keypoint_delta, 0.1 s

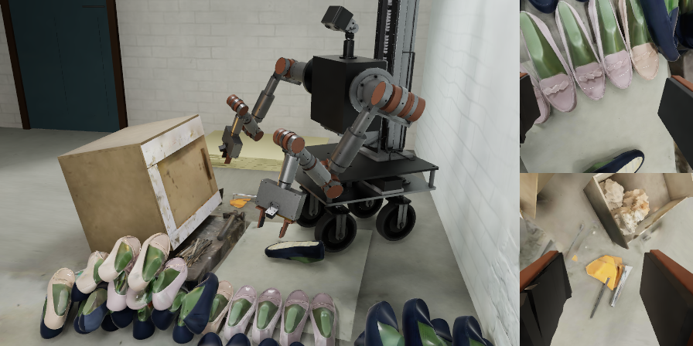R -163 702 2128, -30 91 29, -32 -38 87, 39. L 37 673 1324, -26 96 -9, -84 -18 51, 72. Camera 1012, 0 34 94, 100 0 0

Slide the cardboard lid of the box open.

R521517470466489501491494500 L500500500
